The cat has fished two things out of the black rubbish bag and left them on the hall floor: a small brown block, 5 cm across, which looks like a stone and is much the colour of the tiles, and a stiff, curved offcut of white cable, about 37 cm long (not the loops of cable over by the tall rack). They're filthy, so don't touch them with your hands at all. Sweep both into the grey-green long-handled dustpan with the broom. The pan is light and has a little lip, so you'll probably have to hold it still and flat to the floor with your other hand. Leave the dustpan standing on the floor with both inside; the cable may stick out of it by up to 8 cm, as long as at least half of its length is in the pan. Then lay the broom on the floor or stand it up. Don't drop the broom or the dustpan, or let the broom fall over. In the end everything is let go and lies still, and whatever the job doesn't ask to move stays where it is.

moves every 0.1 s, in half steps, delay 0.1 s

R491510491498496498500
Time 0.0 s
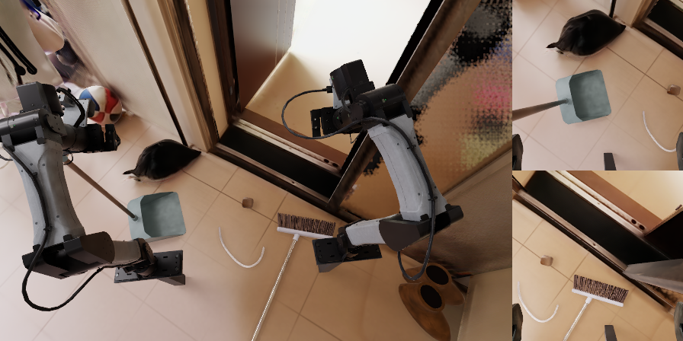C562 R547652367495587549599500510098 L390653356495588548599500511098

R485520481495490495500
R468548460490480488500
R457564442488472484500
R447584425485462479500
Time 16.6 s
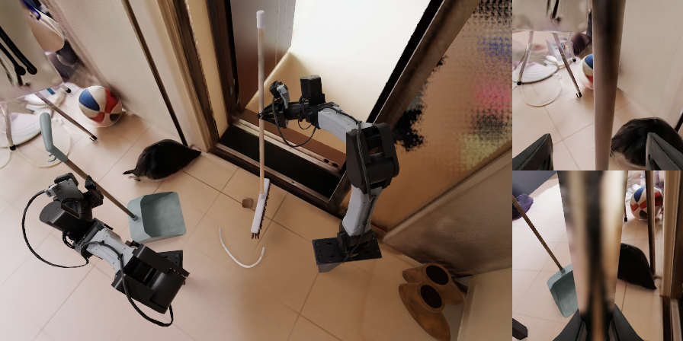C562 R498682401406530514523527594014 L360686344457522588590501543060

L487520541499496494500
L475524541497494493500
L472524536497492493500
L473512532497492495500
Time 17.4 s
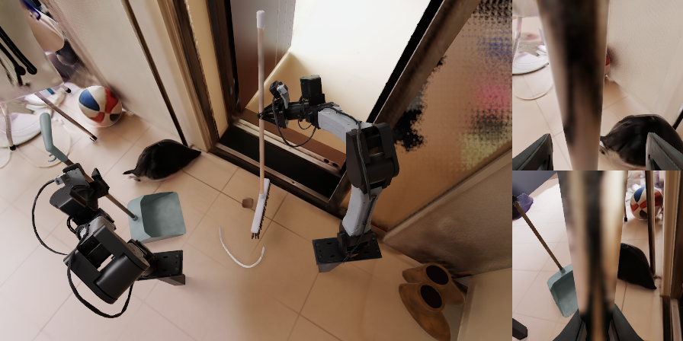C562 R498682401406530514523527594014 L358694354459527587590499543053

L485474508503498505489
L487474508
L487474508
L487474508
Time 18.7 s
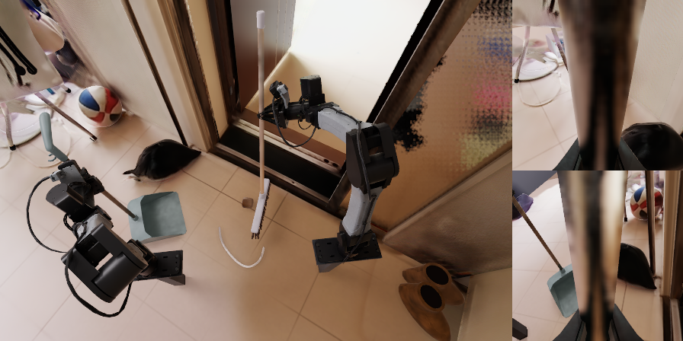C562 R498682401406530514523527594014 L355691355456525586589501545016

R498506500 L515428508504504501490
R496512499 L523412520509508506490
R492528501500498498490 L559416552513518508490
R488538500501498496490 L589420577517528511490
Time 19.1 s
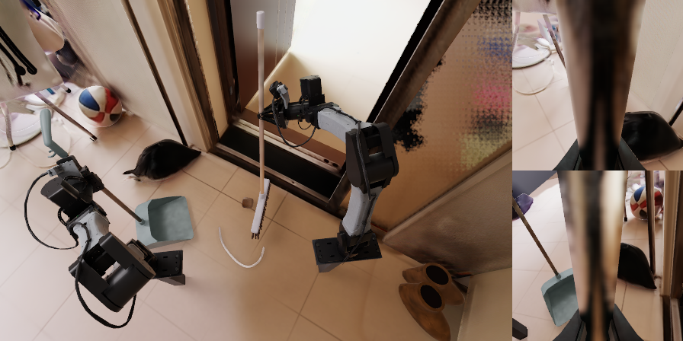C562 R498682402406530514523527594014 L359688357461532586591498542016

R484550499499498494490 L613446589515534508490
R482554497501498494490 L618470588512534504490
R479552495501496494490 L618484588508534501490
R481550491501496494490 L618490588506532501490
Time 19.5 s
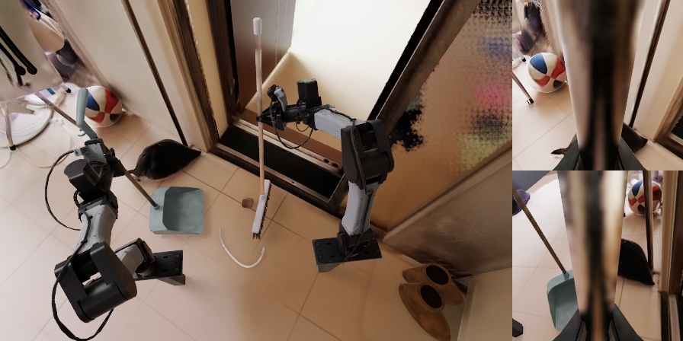C562 R496688403406532514523526594014 L380685372483530594598498518016

R485550490499496494490 L620474586508528501490
R490544488 L622454586510526502490
R492540489 L612446585516516503490
R494538487 L600450583518508501490
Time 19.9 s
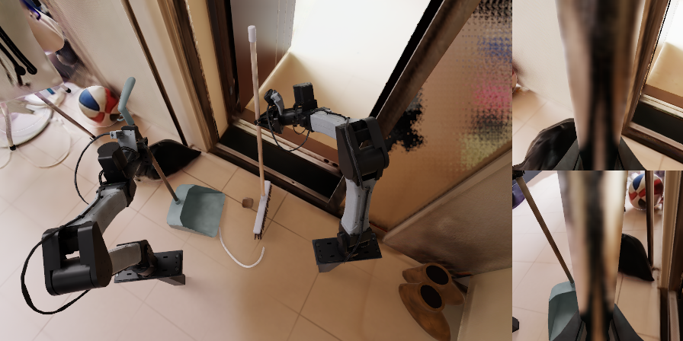C562 R495694404407534513523526594014 L404688385504534594600498496016

R494538485 L574460571518500501490
R495538483 L549468559516494501490
R495536483 L526470543516492501490
R494532485 L515466535516492501490
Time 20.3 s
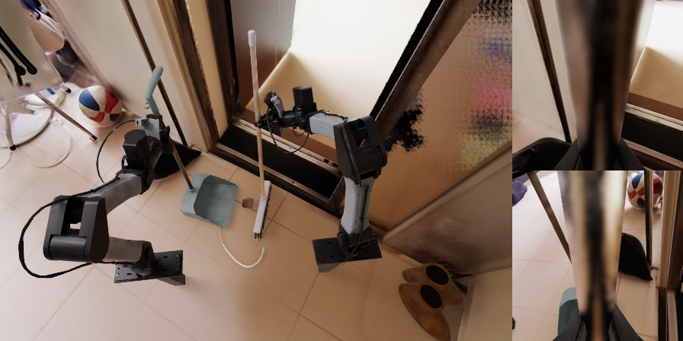C562 R495697404407534513523525594014 L419689396510531594599499490016

R494528485 L506460525514494500490
R494528485 L505456521514494498490
R495528483 L501458516514496498490
R495528483 L500458512514496498490
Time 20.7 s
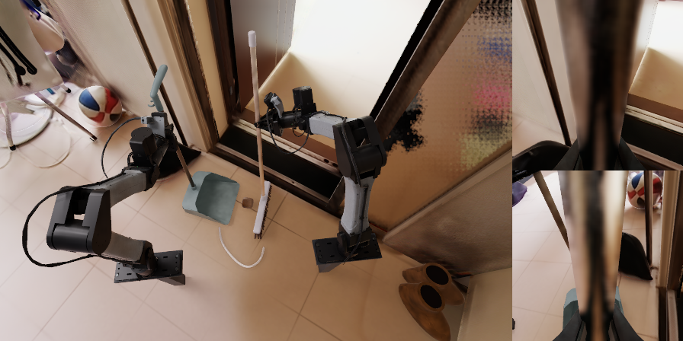C562 R495698404407534514523525594014 L421689398508531595600500491016

R495528483 L498458512514496498490
R495526483 L498456512514496498490
R496526485 L500456512514498498490
R498522489 L500462510512498498490
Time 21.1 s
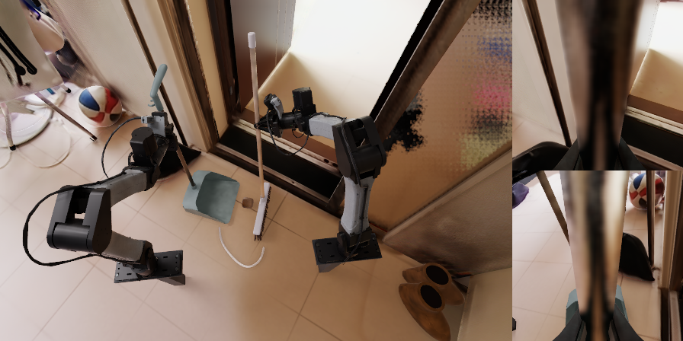C562 R494698403406533513522526594014 L421688399508530595600500492016

R500516498 L499472506508498499490
R502516498 L500486500
R502516498 L500494498
R502516498 L500494498
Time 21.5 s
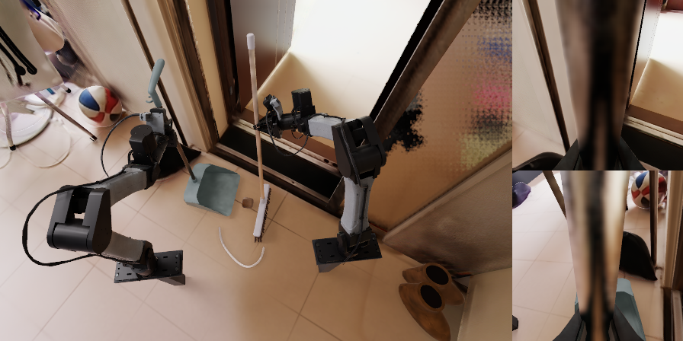C562 R494699402406533512521526594014 L421685400507526596600500493016

R502516498 L500494498
R502516498 L500494498
R502516498 L500494498
R502516498 L500494498
R502516498 L500494498
R502516498
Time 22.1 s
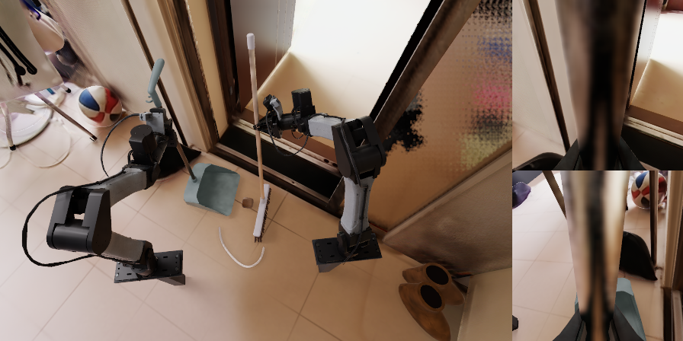C562 R494699402406533512521526594014 L421684400507525596600500493016

R502516498
R502516498
R502516498
R502516498
R502516498
R500494500 L511500494502500502490
R500470502500500500490 L522502487
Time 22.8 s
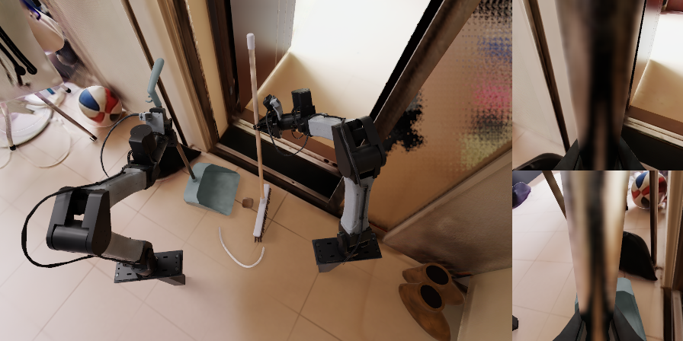C562 R494699402406533512521526594014 L421684400507525597600500493016

R500452502 L520502489
R501436504 L506506491
R501436508 L495522493
R500436510506504503490 L493532495
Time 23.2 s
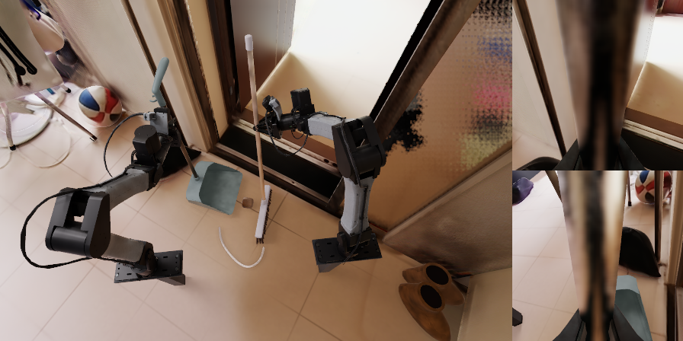C562 R494699401407535509520527594014 L424682399508524597600501492016

R502436514505504505490 L495544493
R504436515505506505490 L495564491493498503490
R503438517505506505490 L495584491487500504490
R503442517505506505490 L496592489483500503490
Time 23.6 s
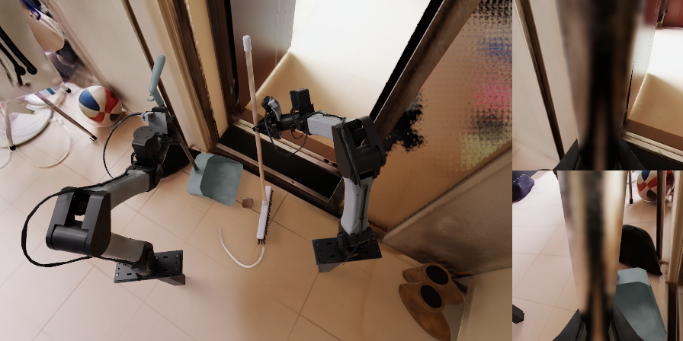C562 R494699400407536509520527594014 L424680400507517598600500493016

R502446514505504507490 L496582489483500503490
R502448514507504507490 L496568489487500504490
R502450514507504507490 L495556491489500502490
R502454514507504507490 L495552491489500502490
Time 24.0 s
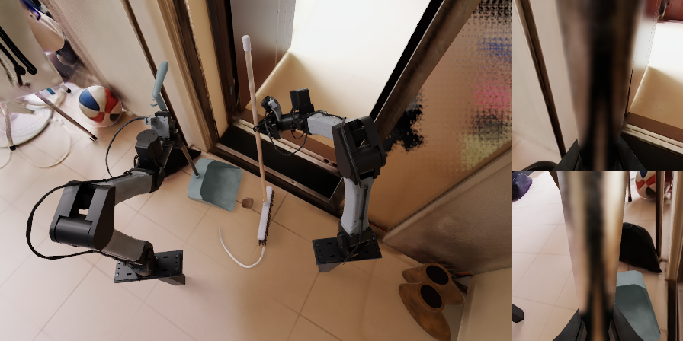C562 R494699401408537509521528594014 L424685400507520598600501493016

R494454513507504509490 L496552489487500504490
R486452512506502511490 L496554489487500504490
R467456507504500513490 L496552489487500504517
R449460504502500512490 L497546491489500502517
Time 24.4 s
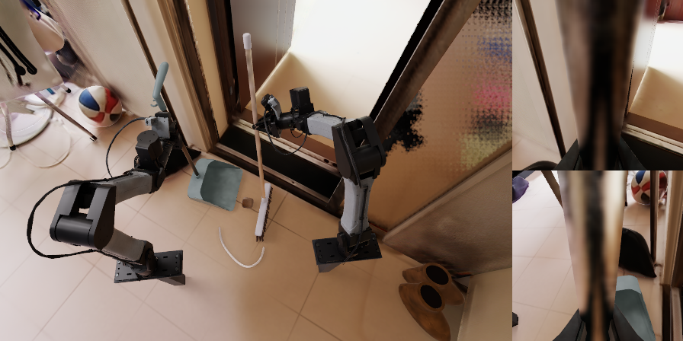C562 R492698402407535512522525594014 L424687399507521598600501493017

R428468507500500512490 L497530493493500503513
R417478513496502510490 L499538492489500502500
R410484520494504509490 L499534494489500502500
R407480526496504510490 L499520496494500501500
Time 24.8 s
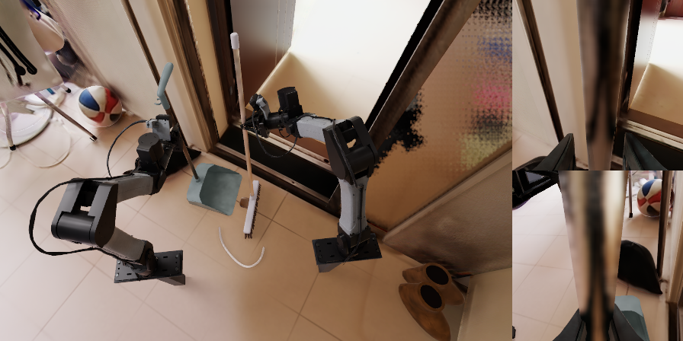C562 R481696401406532511519523595014 L424689399507522597600501493032

R413472527499506508490 L500510498
R422466530501506508490 L500508498
R437458528503506509490 L500506500
R447454530502506511490
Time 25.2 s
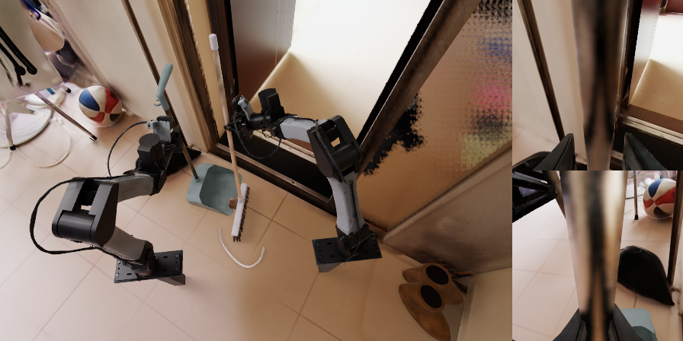C562 R465698402405531510518526595014 L424691398507523597600501493032

R461454528503506509490
R472454524503506509490
R484456522503504509490
R491460519503504509490
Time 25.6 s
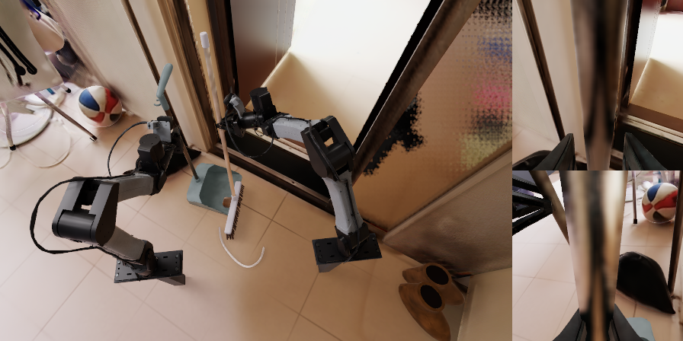C562 R461697403405531511519525595014 L424691398507524597600501493032

R503460517501504508490
R514460512501502508490
R539456506501502506490
R563454498
R578444494501500504490
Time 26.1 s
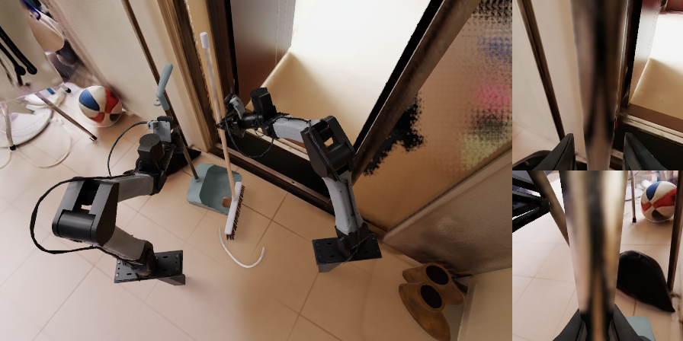C562 R464699403406532511520527594014 L424691398507524597600501493032

R578434494505500505490
R558432495509498508490
R539428496513496510490
R521428497512496512490
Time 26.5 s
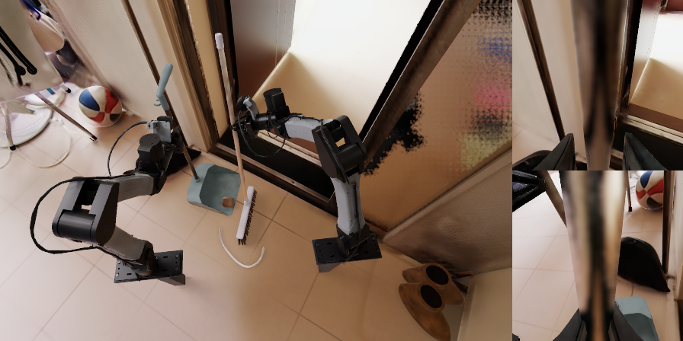C562 R473699402407535512523528593014 L424691398507524597600501493032

R515432496508496511490
R511436498506496511490
R510436500506498511490
R510436502506498511490
